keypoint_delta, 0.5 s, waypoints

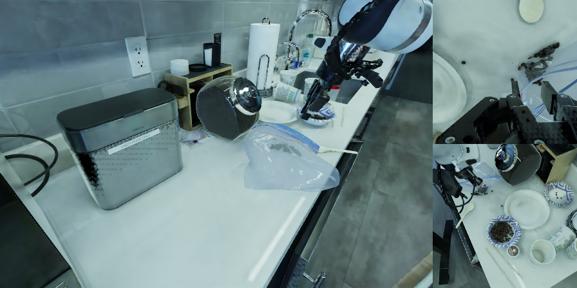R 275 278 592, -27 96 12, -27 4 -96, 32. Camera 400, 0 55 83, 100 0 0

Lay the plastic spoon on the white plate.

R585544489549513477576508464
